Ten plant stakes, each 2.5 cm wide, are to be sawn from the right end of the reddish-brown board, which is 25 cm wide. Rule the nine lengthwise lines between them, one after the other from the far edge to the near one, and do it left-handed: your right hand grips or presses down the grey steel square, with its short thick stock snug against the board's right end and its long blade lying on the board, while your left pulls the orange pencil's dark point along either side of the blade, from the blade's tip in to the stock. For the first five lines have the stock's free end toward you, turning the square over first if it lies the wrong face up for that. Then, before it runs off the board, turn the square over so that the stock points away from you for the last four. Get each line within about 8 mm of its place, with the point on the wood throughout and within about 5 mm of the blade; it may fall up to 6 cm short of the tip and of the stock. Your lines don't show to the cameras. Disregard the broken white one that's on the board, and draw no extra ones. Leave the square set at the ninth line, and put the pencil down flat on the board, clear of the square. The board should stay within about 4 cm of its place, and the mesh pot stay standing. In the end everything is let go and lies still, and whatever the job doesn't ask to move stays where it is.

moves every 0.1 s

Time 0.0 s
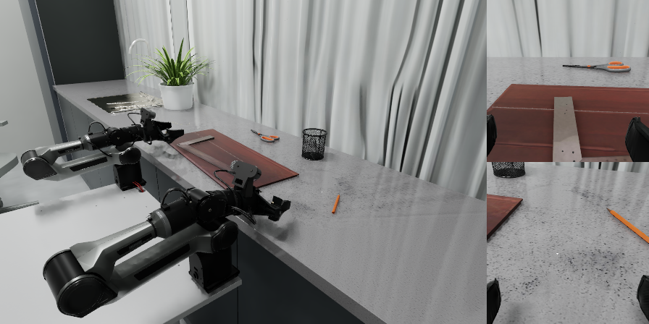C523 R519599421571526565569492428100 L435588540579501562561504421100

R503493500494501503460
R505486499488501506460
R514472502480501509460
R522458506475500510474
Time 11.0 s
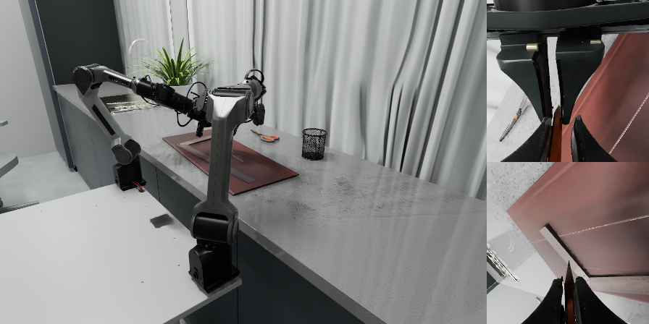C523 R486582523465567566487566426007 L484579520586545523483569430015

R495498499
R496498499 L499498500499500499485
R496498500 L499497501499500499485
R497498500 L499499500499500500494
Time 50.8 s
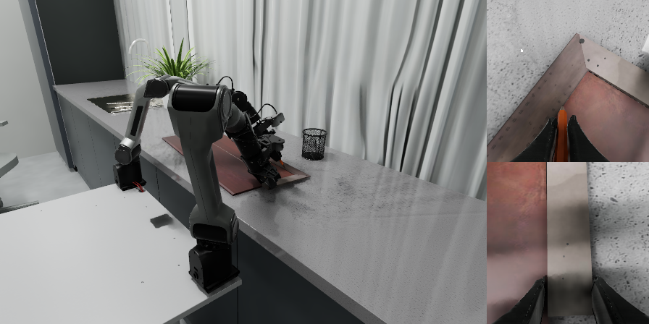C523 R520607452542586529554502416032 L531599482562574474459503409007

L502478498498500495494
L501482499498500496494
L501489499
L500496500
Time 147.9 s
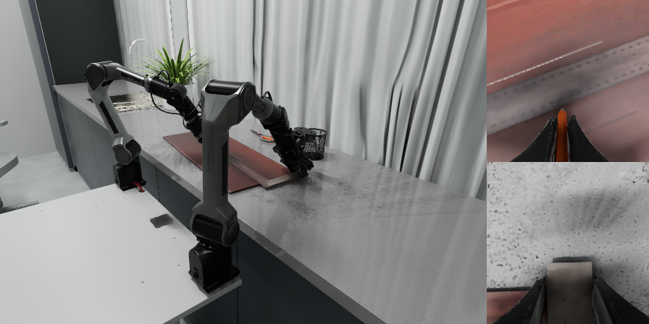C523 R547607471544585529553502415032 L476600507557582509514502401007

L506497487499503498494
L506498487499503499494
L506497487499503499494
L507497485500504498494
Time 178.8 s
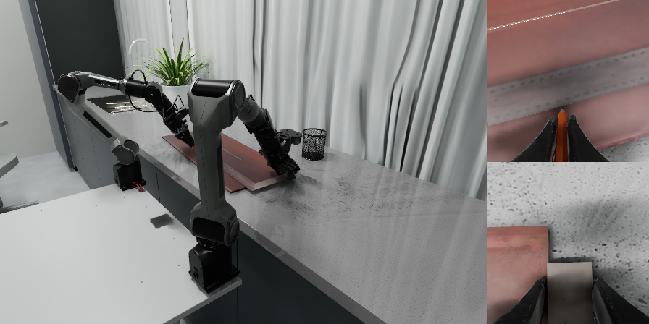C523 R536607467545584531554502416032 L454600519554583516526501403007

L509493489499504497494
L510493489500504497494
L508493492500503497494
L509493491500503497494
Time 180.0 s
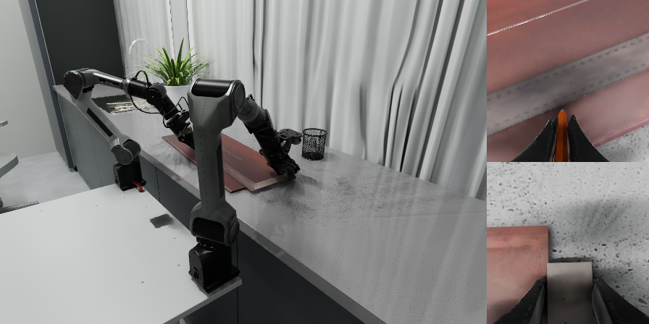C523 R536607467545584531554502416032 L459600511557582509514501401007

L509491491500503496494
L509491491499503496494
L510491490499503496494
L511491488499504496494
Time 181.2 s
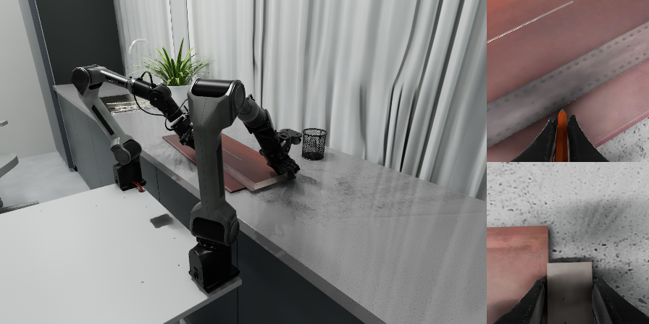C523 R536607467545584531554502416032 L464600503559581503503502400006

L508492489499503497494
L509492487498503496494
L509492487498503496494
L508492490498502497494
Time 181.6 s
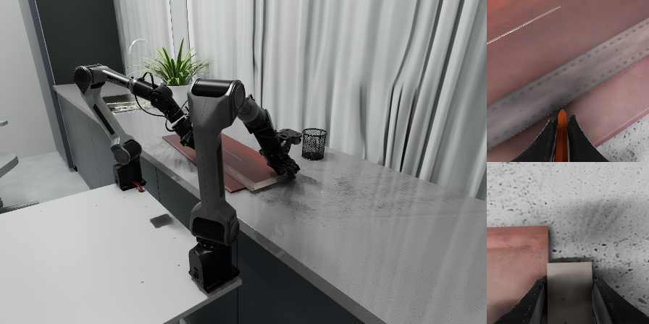C523 R536607467545584531554502416032 L466600500560580501500502400006

L508492489499502497494
L509492488499503497494
L509492487499503496494
L509491487498504496494
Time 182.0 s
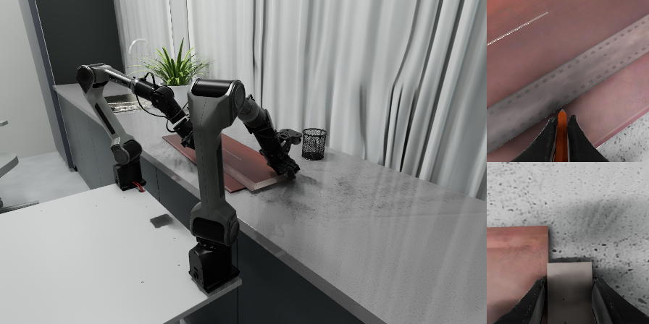C523 R536607467545584531554502416032 L468600497560580500497502400006

L507491490498502497494
L508491490499503497494
L509491487498503496494
L510491486498503496494
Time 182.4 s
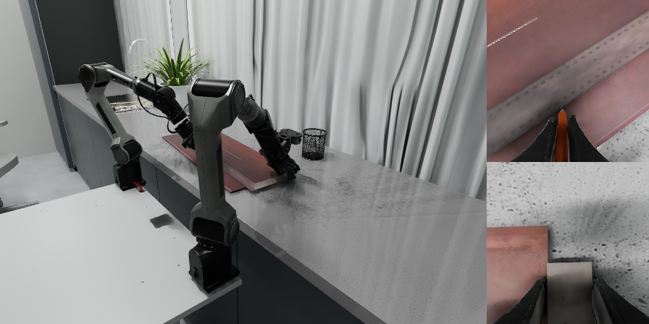C523 R536607467545584531554502416032 L469600495561579498494502400006

L510491485498503496494
L507491489498502496494
L507490489498502496494
L508490488498503496494
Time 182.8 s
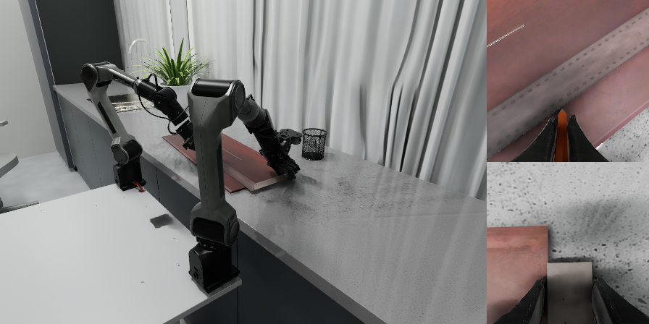C523 R536607467545584531554502416032 L471600492561579496492501400006

L509490487499503496494
L510490486499503496494
L508490489498502497494
L508489489498502496494
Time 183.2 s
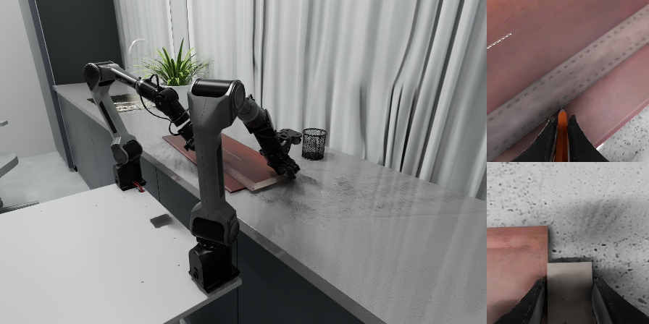C523 R536607467545584531554502416032 L473600489562579495489502401006

L508489488498502496494
L509489486498503496494
L509489486498503496494
L507489489498502496494
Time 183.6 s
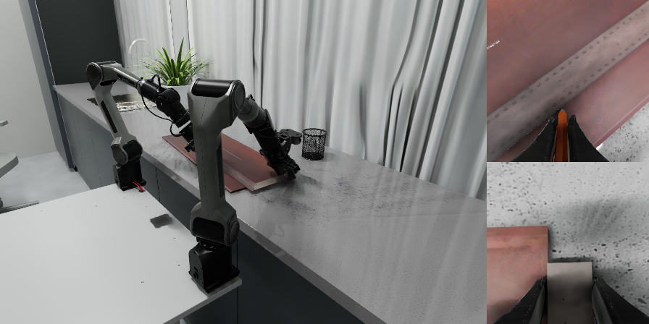C523 R536607467545584531554502416032 L475600486562578493487502401006

L508488489498502496494
L508488488498502496494
L509488486498503495494
L509488486498503495494
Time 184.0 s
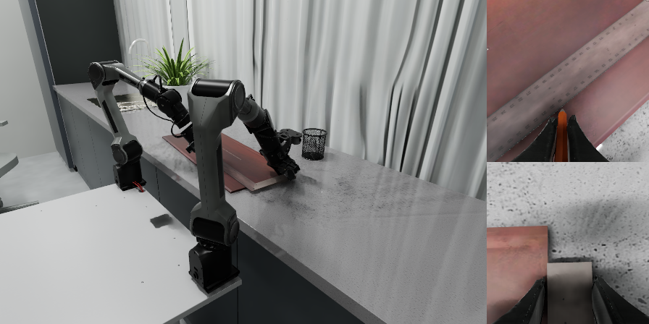C523 R536607467545584531554502416032 L477600484562578491484502401006

L507488489498502496494
L507487489498502496494
L508487488498502496494
L509487486497502495494
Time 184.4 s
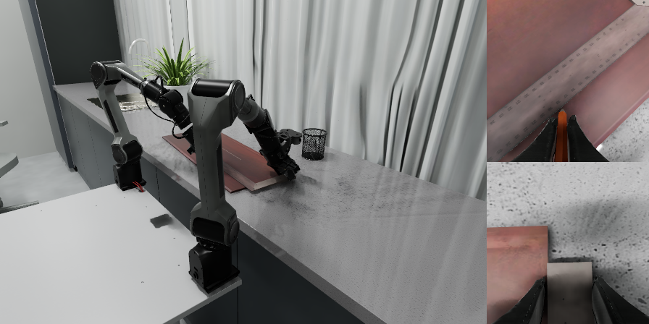C523 R536607467545584531554502416032 L478600481563577490482502402006

L509487485497502495494
L507487489497502495494
L507487489498502496494
L508486488498502496494
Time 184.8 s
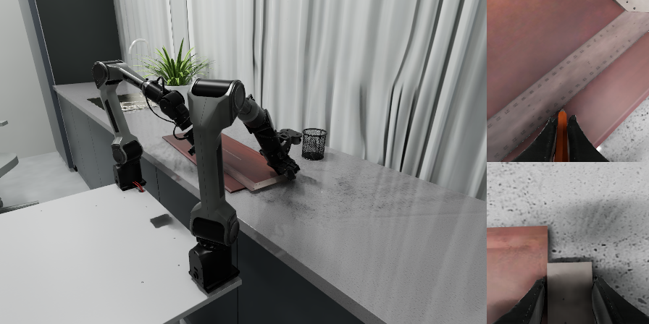C523 R536607467545584531554502416032 L480600478563577489481501402006

L509486486498502495494
L509486486498502495494
L507486489497502495494
L507485488497502495494
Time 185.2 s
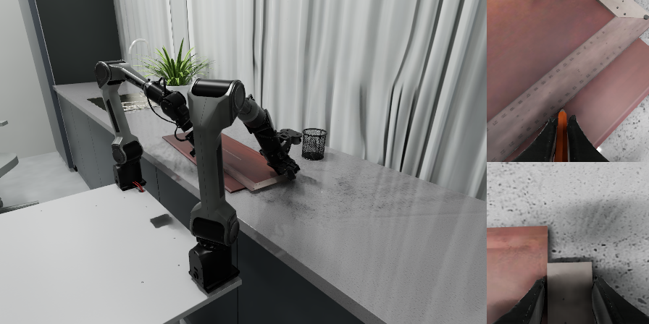C523 R536607467545584531554502416032 L482600476563576488479502402006

L508485487497502495494
L509484485497503495494
L509484485497502495494
L507484488498502495494
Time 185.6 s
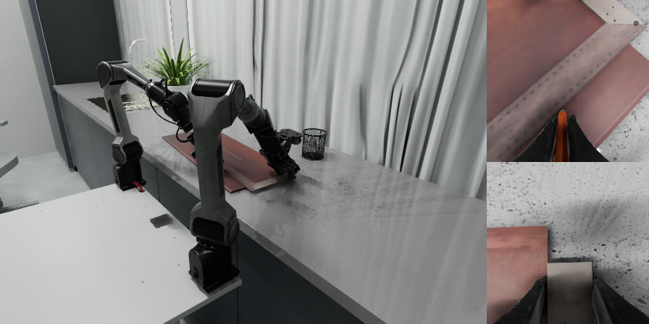C523 R536607467545584531554502416032 L484600472564576486477501403006

L507484488497502495494
L507484488497502495494
L508483486497502495494
L509483485497502495494
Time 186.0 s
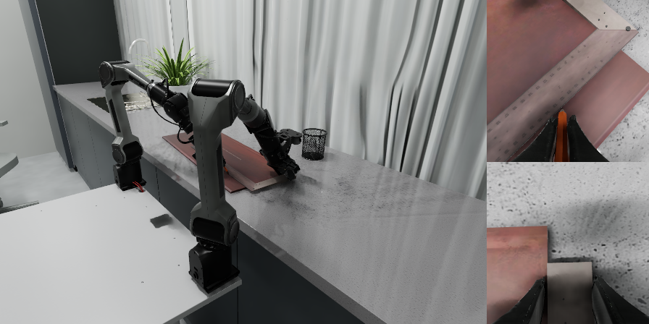C523 R536607467545584531554502416032 L485600470564575485476501403006

L507483488497502495494
L507483488497502495494
L507482487497502495494
L508482486497502495494
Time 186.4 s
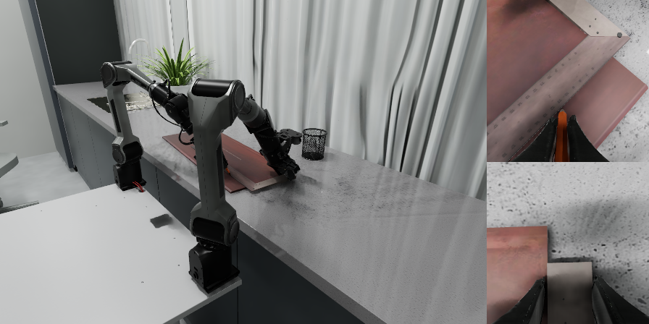C523 R536607467545584531554502416032 L487600467564575484474501403006

L508482485497502494494
L506482489497501494494
L506482488497501495494
L507481488497502495494
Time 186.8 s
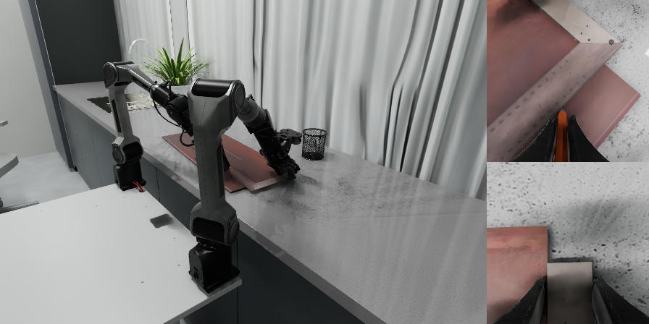C523 R536607467545584531554502416032 L489600464565574483474501404006

L508481486497502495494
L508480487497502495494
L506480488497502495494
L505477491496501494494
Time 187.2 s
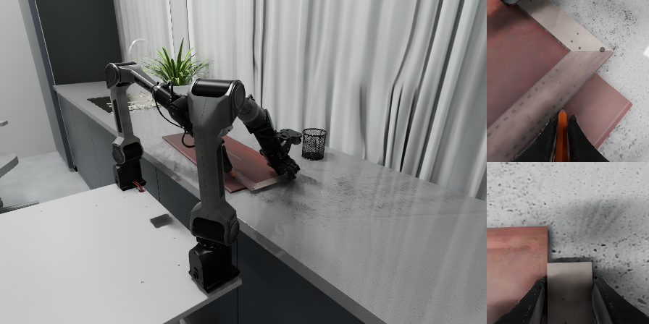C523 R536607467545584531554502416032 L490600462565574482472501404006

L505473492496501493494
L506470493496501493494
L505471494496501493494
L505471495496501493494
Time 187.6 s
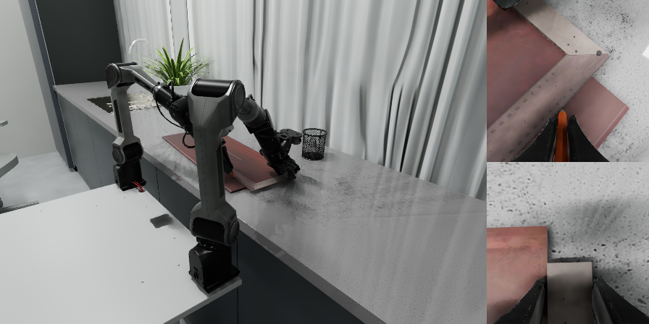C523 R536607467545584531554502416032 L491600461565574482472501404006

L504471496496501493494
L504471496496501493494
L503471496496501493494
L503471496496501493494
L503474497497501494494
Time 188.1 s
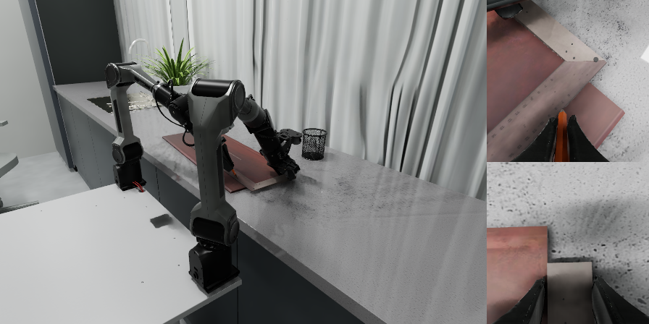C523 R536607467545584531554502416032 L492597460567572481472501404006

L502481498498500495494
L500490499
L499497500
hold
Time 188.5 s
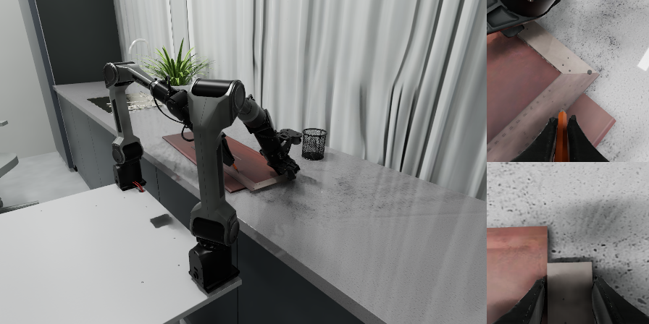C523 R536607467545584531554502416032 L492593459569569479471500404006

hold
hold
hold
R502498499 L488503516500496502494
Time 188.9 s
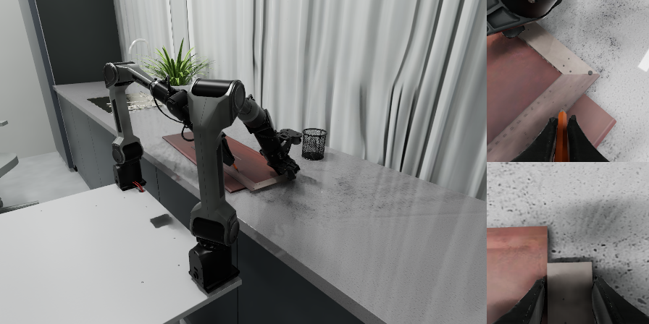C523 R536607467545584531554502416032 L492593459569569479472500404006

R504496497 L476504531500493504494
R503496497 L460506553501487507494
R504496496 L450507568502482509494
R503497496 L444509577502479511494
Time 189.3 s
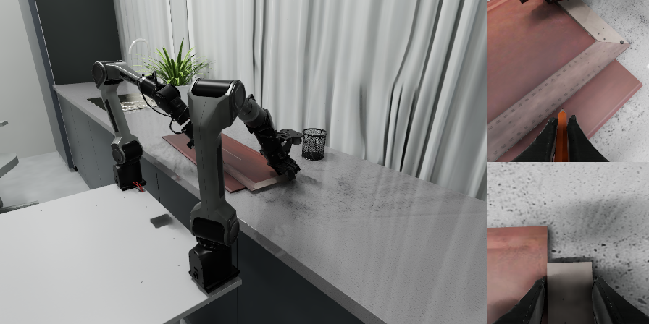C523 R536607467544584531554502416032 L479591475569572488484499401006

R503497497 L442511579502479512494
R498497493 L441513578502479513494
R493496489 L439515576502480514494
R488497486500501499490 L441518573502480514494
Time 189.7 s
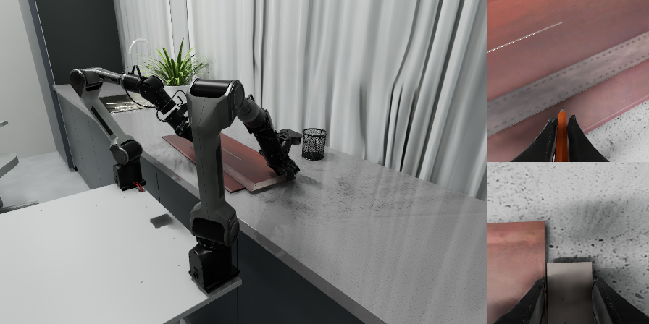C523 R535607465544584531554503416032 L460590502564577505510498401006

R485496486 L443521570502480514494
R489496490 L455527558501480513494
R493496495 L465532546499480512494
R498497498500500497490 L481527525498487509494
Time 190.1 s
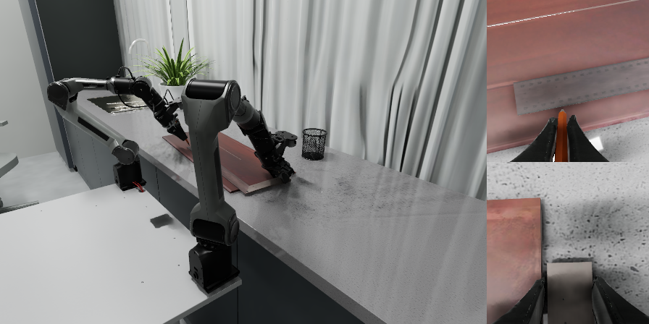C523 R531607463545584530553502415032 L445595523555581521534502406006

R500499499499500497490 L491520510497493507494
L498514501497498506494
L500512499497500505494
L500512498497500505494
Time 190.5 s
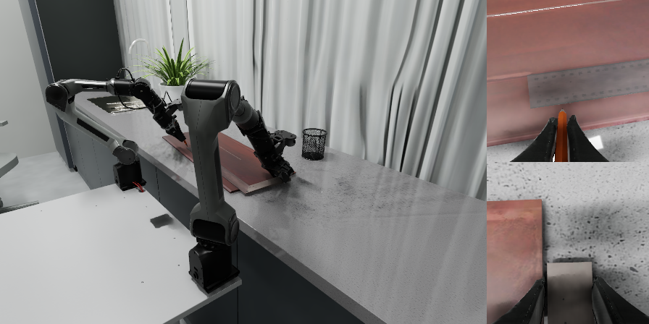C523 R531607463546583530553501415032 L444596524553582523537502407006

L501512498498500505494
R500500499 L501509498498500504494
R499500501 L501506499498500503494
R498500502 L501504500
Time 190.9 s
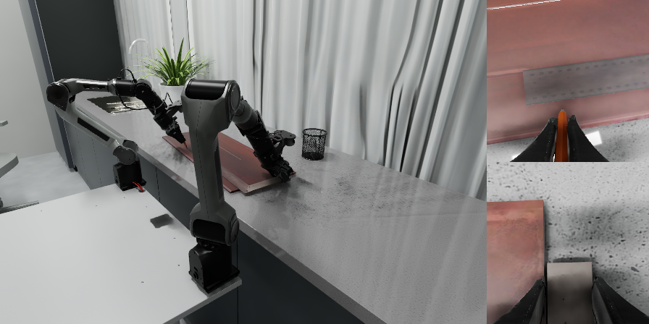C523 R531607463547583530553501415032 L444598524551583521537501407006

R498500503 L501503500
R499500502 L500501500
hold
hold
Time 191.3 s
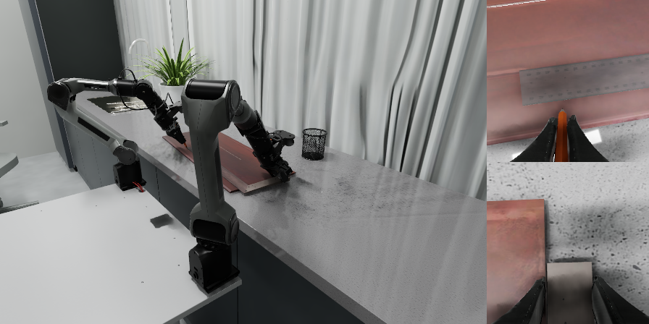C523 R531607463547583530553501415032 L444598524551584521536501407006

hold
hold
hold
hold
hold
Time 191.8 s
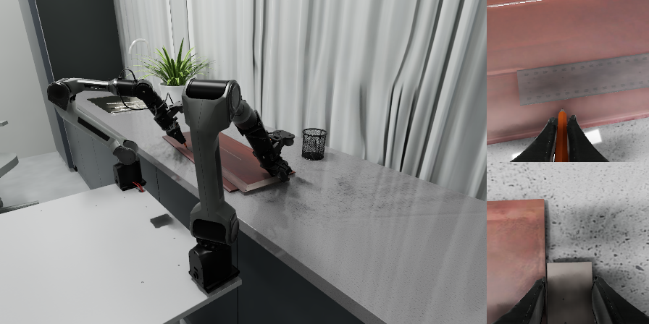C523 R530607464547583530553501415032 L444598524551584521536501407006

hold
hold
R500500500
R500500501500498500490
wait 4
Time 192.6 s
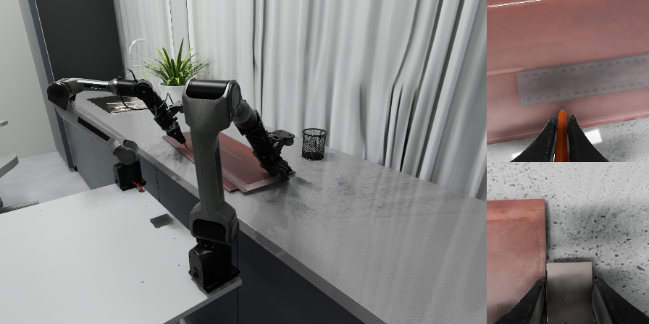C523 R530607464546583530553501415032 L444598524551584521536501407006

hold
hold
R499500501 L500502500
R499500502 L501504500
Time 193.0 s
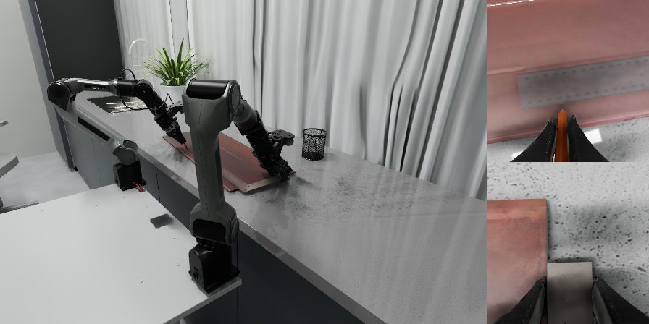C523 R530607464546583530554501416032 L444599524551584521536501407006

L502506501
L503505501
L504503501
L503502500
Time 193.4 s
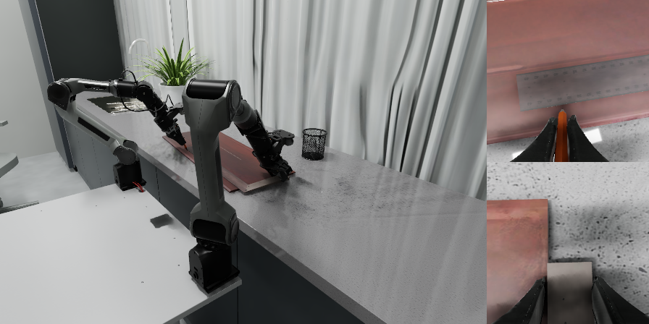C523 R530607464546583531554501416032 L444600524551584521536501407006

L502502500
L502502501
L502502501
L502502501
L501502500
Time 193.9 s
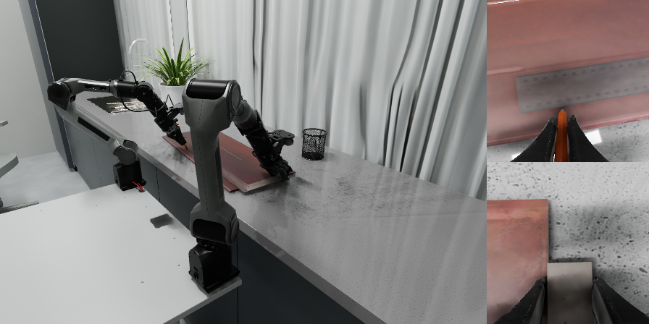C523 R530607464546583531554501416032 L444600524551583521536501407006

L501501500
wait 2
L498501499
L497501498
L499501495500502501494
